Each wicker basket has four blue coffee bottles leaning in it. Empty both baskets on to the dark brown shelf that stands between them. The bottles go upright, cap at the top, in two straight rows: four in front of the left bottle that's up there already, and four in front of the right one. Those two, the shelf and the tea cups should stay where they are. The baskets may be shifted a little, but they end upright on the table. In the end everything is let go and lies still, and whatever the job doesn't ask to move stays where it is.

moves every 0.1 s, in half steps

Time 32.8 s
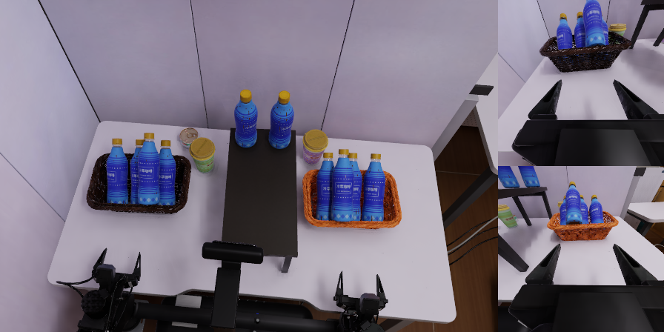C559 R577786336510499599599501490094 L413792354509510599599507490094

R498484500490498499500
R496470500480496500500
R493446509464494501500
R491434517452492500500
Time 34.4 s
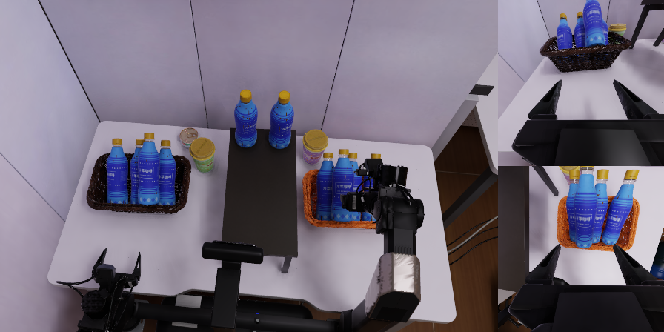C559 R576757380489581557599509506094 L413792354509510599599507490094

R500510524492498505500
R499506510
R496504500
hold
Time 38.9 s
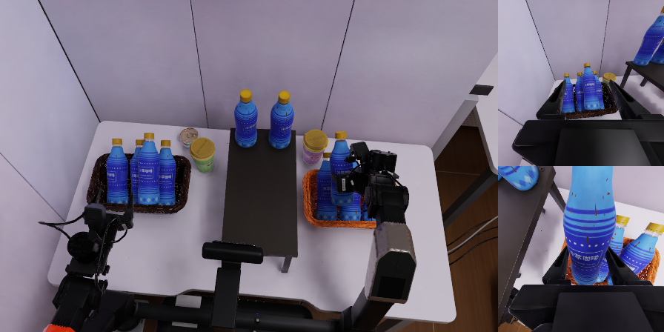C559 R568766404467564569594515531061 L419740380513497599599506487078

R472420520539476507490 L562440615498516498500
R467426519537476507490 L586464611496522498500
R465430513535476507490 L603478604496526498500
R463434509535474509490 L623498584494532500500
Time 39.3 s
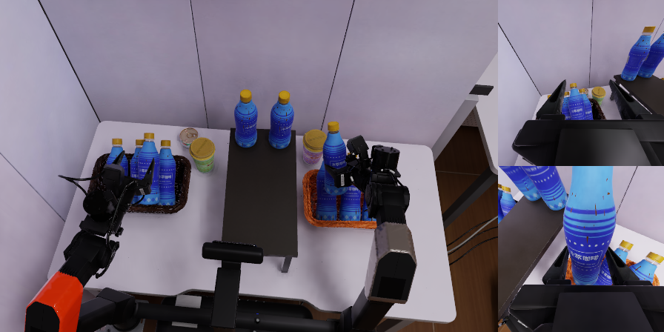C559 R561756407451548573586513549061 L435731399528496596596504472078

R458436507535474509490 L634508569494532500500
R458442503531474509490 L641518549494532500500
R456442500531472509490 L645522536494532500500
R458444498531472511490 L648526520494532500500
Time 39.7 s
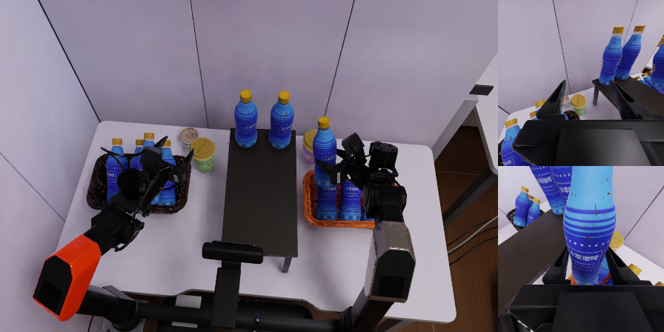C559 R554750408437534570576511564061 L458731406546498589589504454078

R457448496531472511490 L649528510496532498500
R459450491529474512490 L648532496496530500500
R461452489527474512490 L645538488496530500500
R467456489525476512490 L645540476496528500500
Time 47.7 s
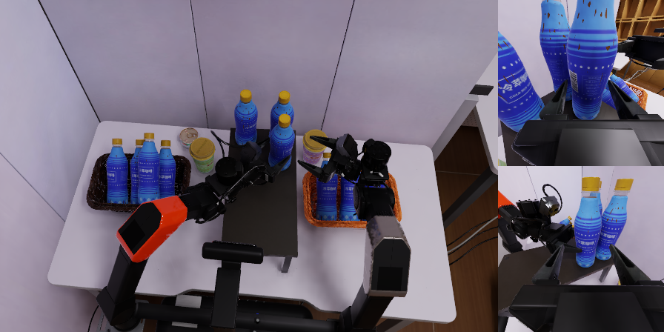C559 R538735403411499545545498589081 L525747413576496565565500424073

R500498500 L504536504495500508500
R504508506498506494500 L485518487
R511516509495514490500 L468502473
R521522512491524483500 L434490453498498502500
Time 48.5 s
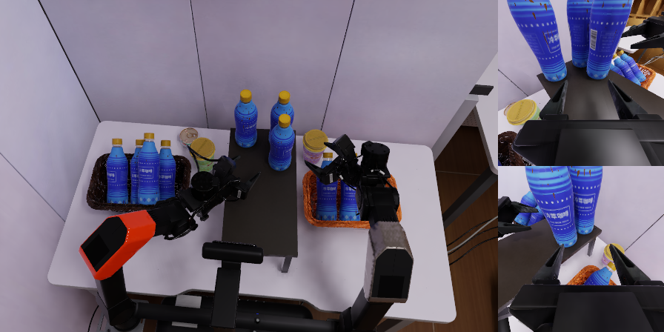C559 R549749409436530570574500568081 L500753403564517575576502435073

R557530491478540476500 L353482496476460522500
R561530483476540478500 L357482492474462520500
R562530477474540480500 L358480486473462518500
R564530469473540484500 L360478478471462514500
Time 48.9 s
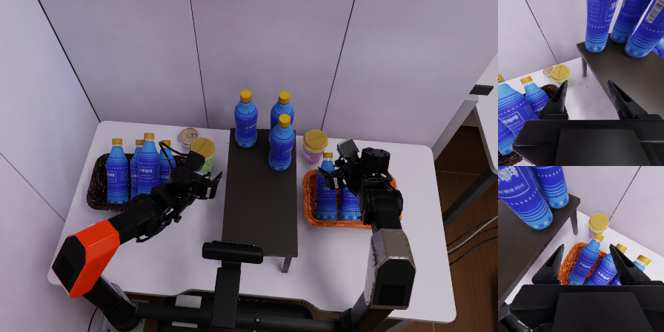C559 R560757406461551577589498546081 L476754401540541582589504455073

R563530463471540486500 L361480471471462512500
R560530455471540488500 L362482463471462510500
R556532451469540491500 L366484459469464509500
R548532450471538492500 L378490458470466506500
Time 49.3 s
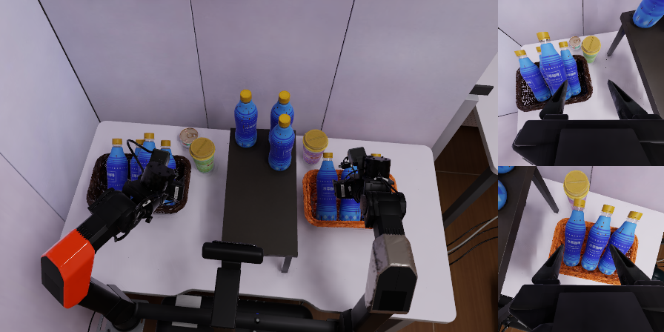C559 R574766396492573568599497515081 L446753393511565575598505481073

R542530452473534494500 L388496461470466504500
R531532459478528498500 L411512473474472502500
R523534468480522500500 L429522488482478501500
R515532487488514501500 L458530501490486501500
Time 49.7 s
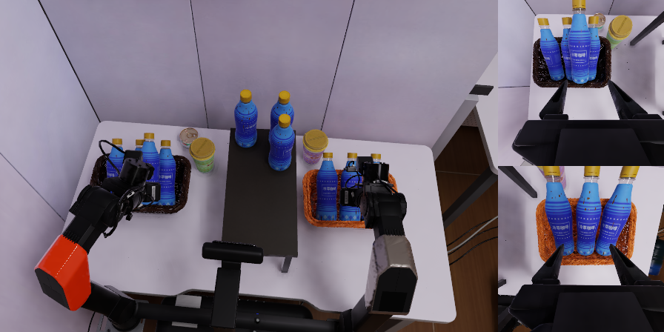C559 R579773389504582557600497497081 L430756389498576565600505497073

R508530499494506500500 L479532508494494500500
R504520504 L493518507
R502508504 L494506500
R502500504
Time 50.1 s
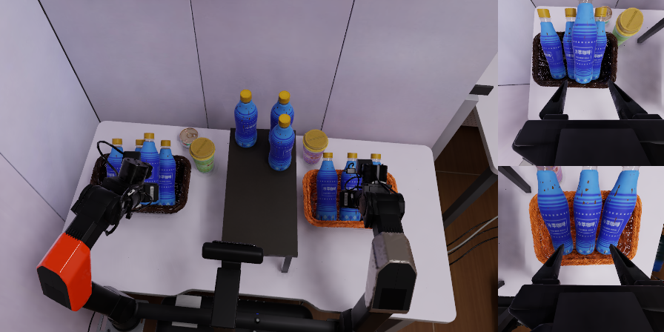C559 R580776389505584555600497496081 L429759390497577564600505498073

hold
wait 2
R503514510502500502484 L497516514500500498511
R504528520500500502484 L496530528500502498511
R504550530498500504491 L492554545498502498505
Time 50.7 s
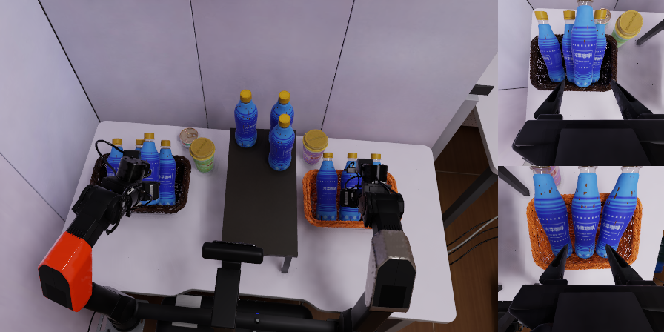C559 R581779392505583556600498495067 L429762394500576565600503497083

R505564540 L491572559496502498500
R505568538 L491580559
R501564534496498502500 L492576553494500500500
R498550526 L497558540
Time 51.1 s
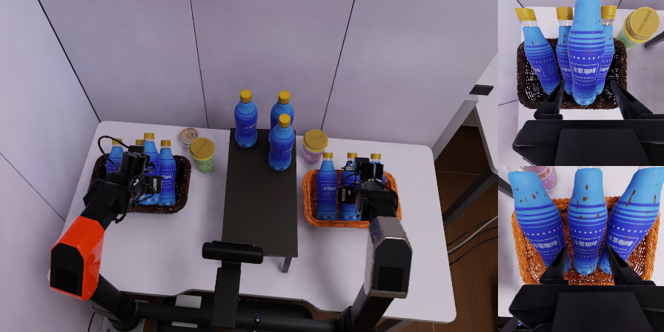C559 R582789399504583556600499495066 L428773403501577564600503495083

R500540520 L497546530
R499530516 L500536524
R499524514 L499530518
R499516506 L499520510
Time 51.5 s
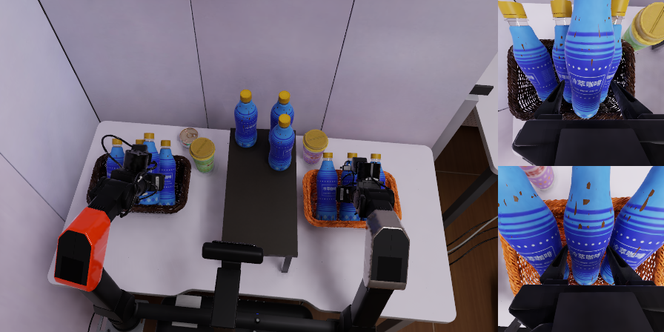C559 R582795402504583556600499495066 L427780409501577564600503495083

R498508502 L498510504
hold
hold
hold
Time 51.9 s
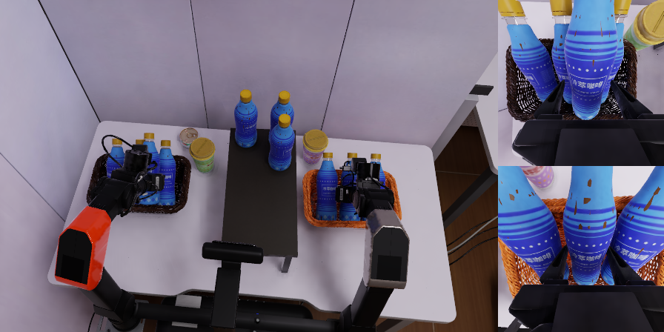C559 R582796403504583555600499495066 L427781409501577563600503495083

R498500500500500502480 L500502502500500500461
R498498500500500502480 L500500502500500500461
R498498500500498500486 L500500500500500500475
R498498500500498500486 L502500500500500500485
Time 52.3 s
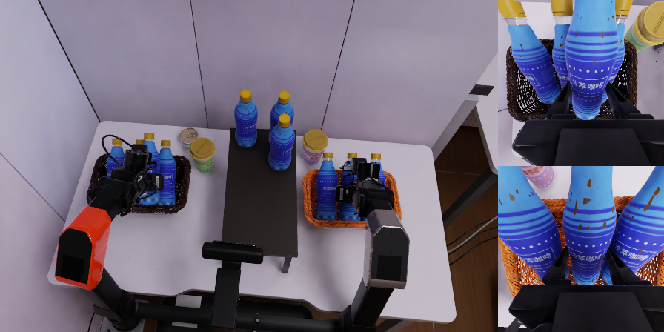C559 R582796403503583555600499495060 L427781409501577563600503495059

R498498500500500500486 L502500500500500500485
L502498500500500500485
R502482502506498501490 L500488502504500500490
R504468502510496501490 L500478504508500499490
R504432504520494500490 L505456510518500499490
R508396503532492497490 L509434515528504498490
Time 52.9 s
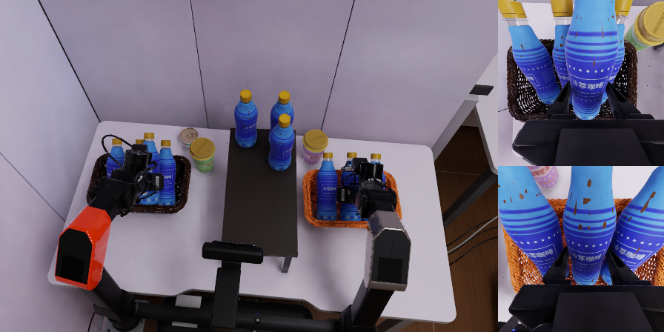C559 R582792402500582558600501500060 L427780410501576565600503495059

R499356510546484498490 L528402524542512495490
R487332515556478501490 L545378528551518492490
R461340515559468505490 L564380525551526490490
R447358510557462505490 L574386522549530488490
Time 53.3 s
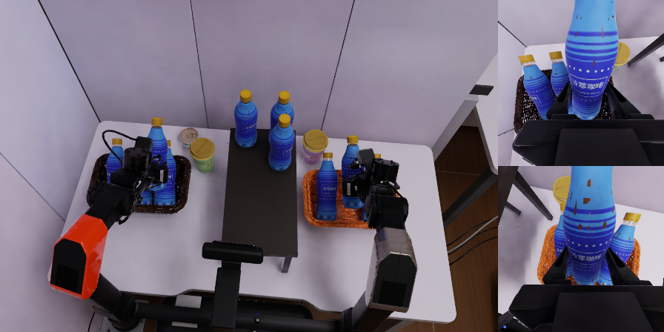C559 R576769404483562577598502519060 L437765414513558581598503481059

R432382502551456510490 L583398513545534484490
R423396494547454510490 L587406507543536484490
R420408481543454512490 L588412497541538483490
R417414473540452517490 L590414491539538481490
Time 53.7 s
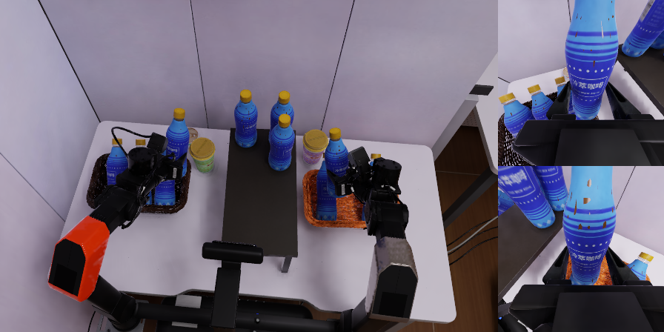C559 R561755402452538579586504551060 L454753416540537584590501457059

R419418463538452519490 L585420485536536479490
R420420456538452519490 L583426481534534477490
R427428448532454519490 L570436476530530477490
R435434443528456520490 L560442473528528480490
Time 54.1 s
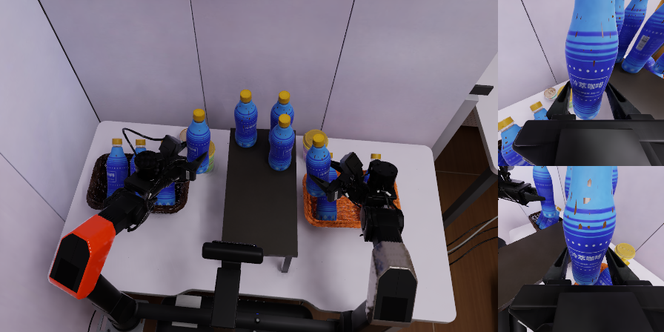C559 R545744394423516562564504577060 L469746412562517576578499437059

R450444448524464518490 L546448474525524482490
R460452453521470514490 L538452477521520482490
R473462464517478511490 L527456482517514485490
R482466471515484507490 L519460484517510487490
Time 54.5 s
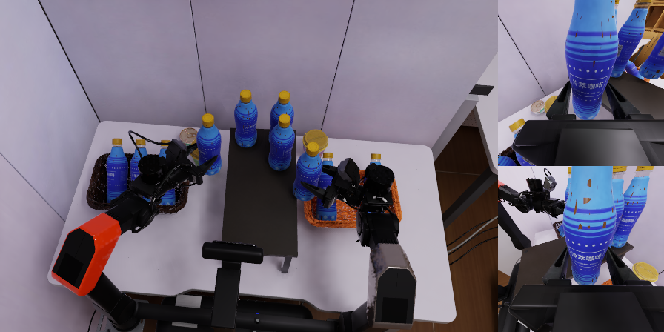C559 R539739387412503548548504588060 L476743409572508569570499428059

R491474483512492503490 L509462489513504489490
R495478488510498501490 L503462492511502493490
R497480492508500499490 L499460492511500493490
R497480492508500499490 L498460494511500493490
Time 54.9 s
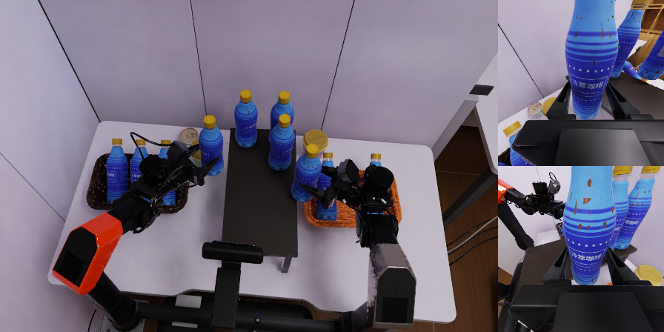C559 R538739386411502545545504589060 L478744409573506568568498427059

R499478492510500499490 L498460494511500493490
R500476494510500501490 L498458494509500493490
R500480494508500501490 L498464494507500493490
R500490496 L498474494506500496490
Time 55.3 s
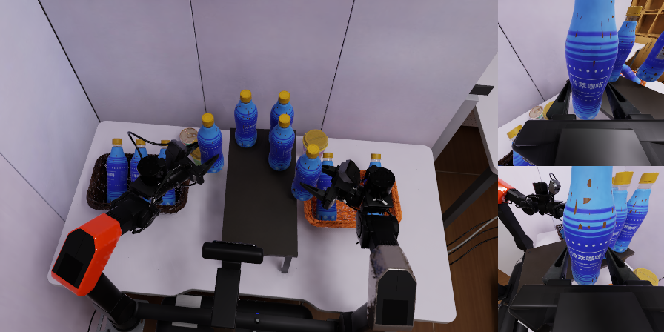C559 R538736385411500545545501589060 L478740408573502568568499427059

L498490496
hold
hold
hold
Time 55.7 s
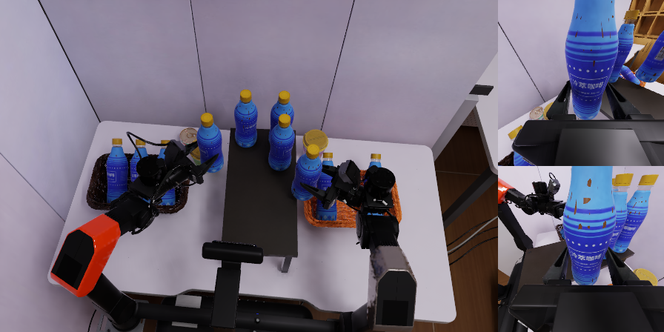C559 R538736385411500545545500589060 L477739408573501568568500427059

hold
hold
L525500506
L549502514502500500490
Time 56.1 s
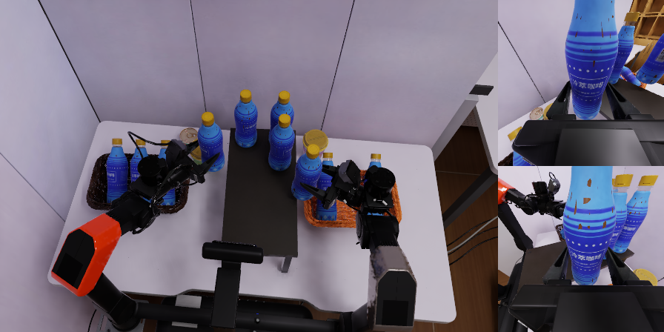C559 R538736385411499545545500589060 L479738408573500569569500427059

L586508521
L606516525500502500490
L596528524
L578538520
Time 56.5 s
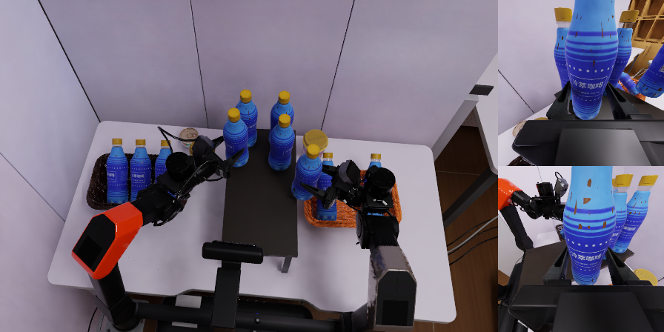C559 R538736385411499545545500589060 L496739412573498568568500427059

L544542516
L523538512
L508522505
L504510502
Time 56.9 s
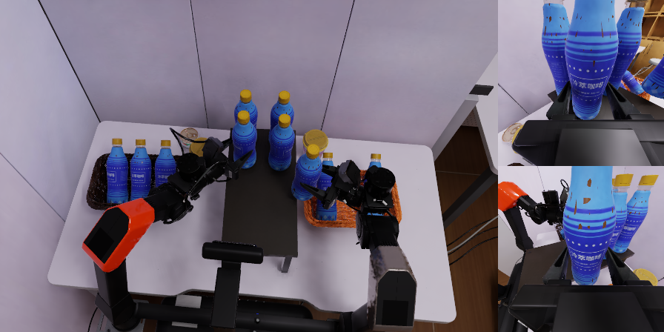C559 R538736385411499545545500589060 L500744414573499568568499427059

hold
hold
hold
L500502500502500500519
L500500500502500500519
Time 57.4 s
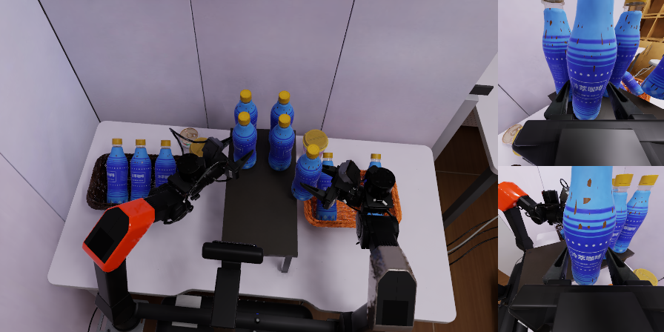C559 R538736385411499545545500589060 L500741414573495568568500427070

L500506500498500500513
L504532502493500507500
L504534504493500507500
L504524504494500504500
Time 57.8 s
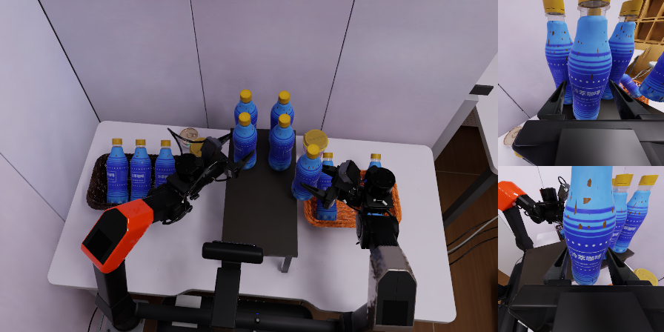C559 R538736385411499545545500589060 L500741414573496568568500427076

L485514487
L465504469
L450494434500502500500
L446478404
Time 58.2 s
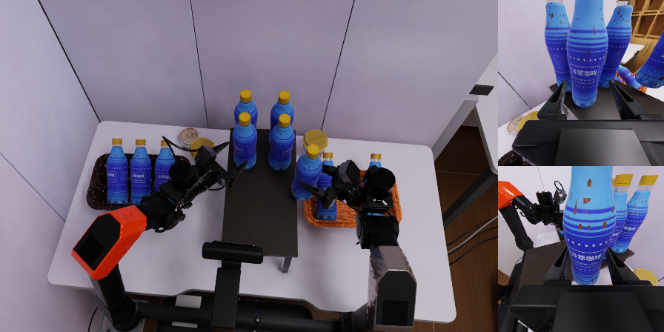C559 R538736385411499545545500589060 L494745406573500568568500427076

L501486390502506498500
L557494385502512498500
L597512392500516500500
L608524399498516504500
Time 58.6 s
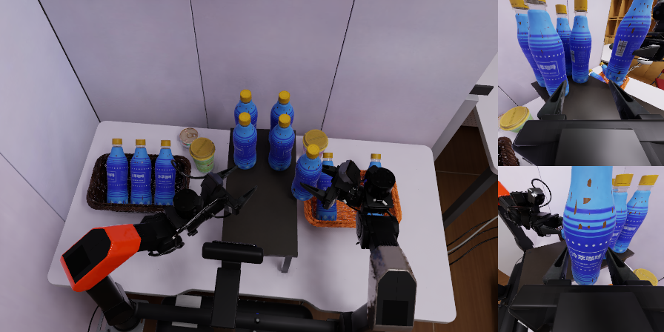C559 R538736385411499545545500589060 L504744386577498564564500423077

L624526423498514504500
L634520445500514504500
L625516488500508504500
L612516523
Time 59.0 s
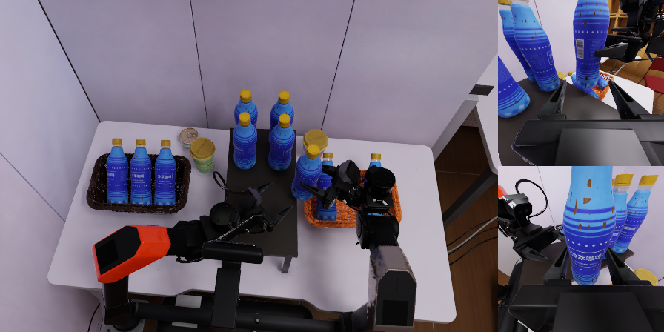C559 R538736385411499545545500589060 L528745377581499558558501419077

L586510541
L568510545
L547508538
L535504529
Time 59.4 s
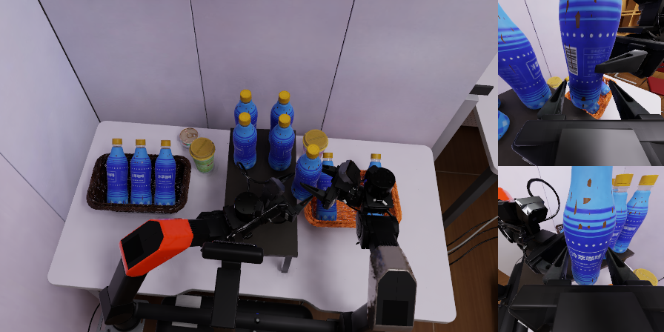C559 R538736385411499545545500589060 L539746383581499558558501419077

L517504517
L507502509
L500500504
L498498504
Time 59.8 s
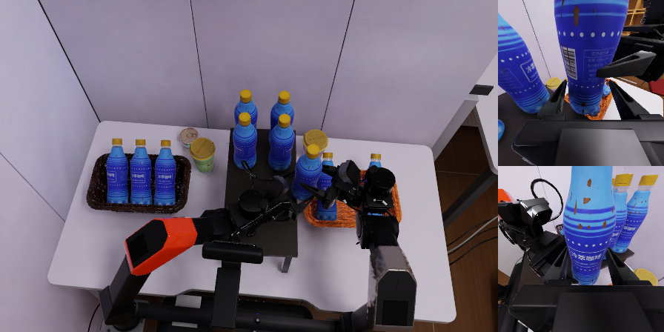C559 R538736385411499545545500589060 L541746385581500558558501419077

L498500504
L498500504
hold
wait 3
L498500504500502500467
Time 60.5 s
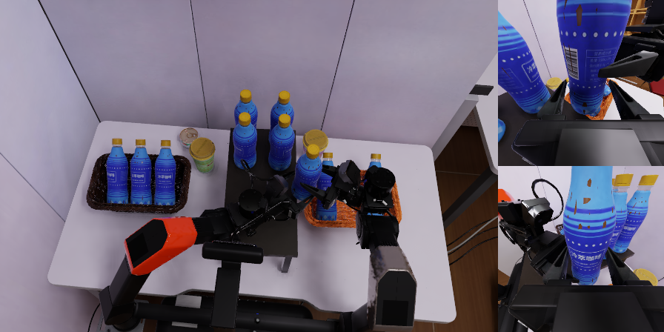C559 R538736385411499545545500589060 L541746386581500558558501419070

L499498506500502500467
L499498506500500500481
L500498502500500500484
L500498500500500500484
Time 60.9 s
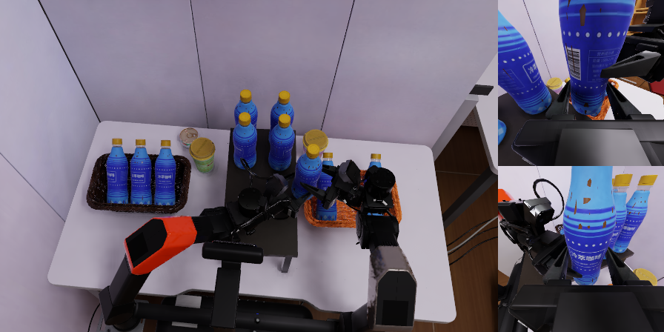C559 R538736385411499546546500589060 L541746386581500558558501419060

L500498502500500498484
R500500500500500500522
R500500500500500500522
R500502500498500498516 L498496500
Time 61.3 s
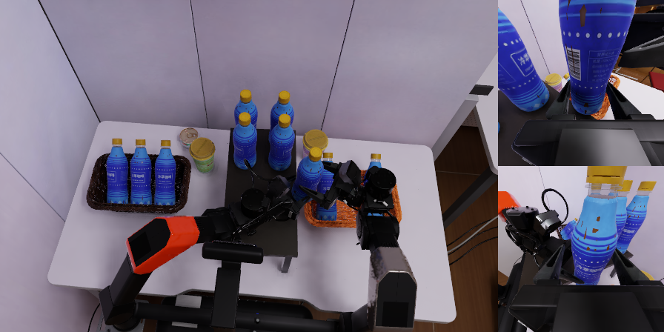C559 R537735385411499545545498589080 L542752386582505558558502418060

R500508504 L496472498501500494490
R500506506 L471460508503498490490
R500508506 L450464520503496492490
R500506504 L425474534503492494490
